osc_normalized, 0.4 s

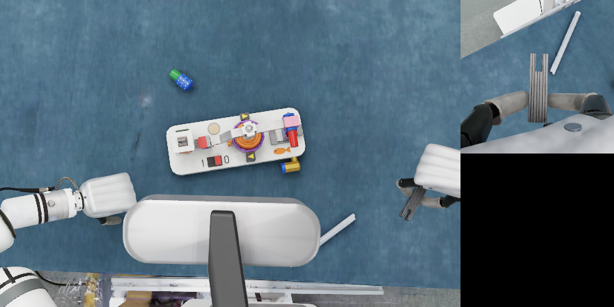R 259 -306 218, -44 25 -86, 49 87 1, 17, tips -1 96 121, -16 113 149, -14 79 81, -30 80 71, -46 83 61. L 221 270 55, -47 -19 -86, 40 -92 -1, 26, tips 0 91 123, 20 116 147, 18 80 82, 34 81 71, 54 79 71. Camera 199 41 1120, 15 0 -99, 1 -100 0

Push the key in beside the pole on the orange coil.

[0.000, 0.000, 0.000, 0.000, 0.000, 0.000, 1.00, 0.000, 0.000, 0.000, 0.000, 0.000, 0.000, 0.000, 0.000, 0.000, 0.000, 0.000, 0.000, 0.000, 0.000, 0.000, -0.072, 0.019, 0.006, -0.009, -0.023, -0.061, 0.33, 0.000, 0.000, 0.000, 0.000, 0.000, 0.000, 0.000, 0.000, 0.000, 0.000, 0.000, 0.000, 0.000, 0.000, 0.000]
